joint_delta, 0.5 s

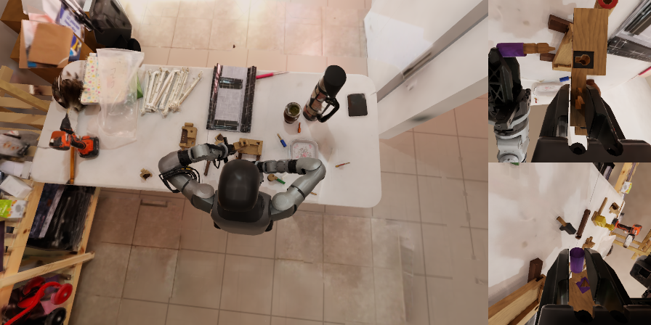R joints -85 -55 109 -21 -48 -4 -7, 167 30 79, -7 82 -56, -24 53 81, 16. L joints -69 73 -42 -40 96 -69 -5, 246 68 145, 38 -46 -81, 90 39 20, 14. Camera -8 -13 1044, 21 3 -98, 12 -99 -1

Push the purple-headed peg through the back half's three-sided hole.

R528533470527420513480485 L499500500500500500500486
